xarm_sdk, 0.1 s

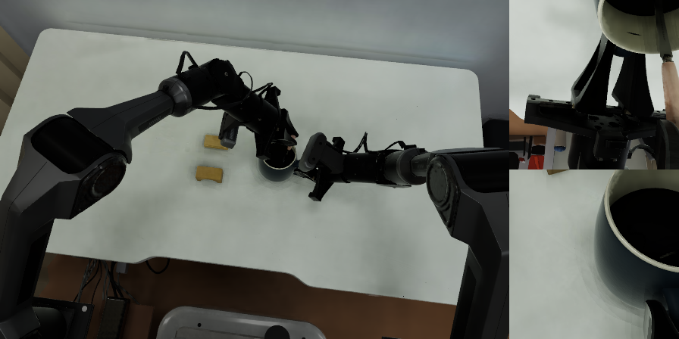R 371 -102 61, 20 66 -73, 95 -31 -2, 18. L 395 -65 156, -4 -65 -76, 100 -4 -2, 11. Camera 81 -30 848, 33 4 -94, 12 -99 0
right.set_servo_cartesian([371.0, -101.9, 61.4, -178.8, -43.3, 71.1])
right.set_gripper_position(150)
left.set_servo_cartesian([395.0, -64.6, 155.7, -178.3, 40.4, 88.9])
left.set_gripper_position(96)

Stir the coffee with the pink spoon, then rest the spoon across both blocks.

right.set_servo_cartesian([371.0, -101.9, 61.5, -178.8, -43.4, 71.2])
right.set_gripper_position(0)
left.set_servo_cartesian([378.4, -51.2, 158.5, -179.1, 40.5, 88.2])
left.set_gripper_position(0)
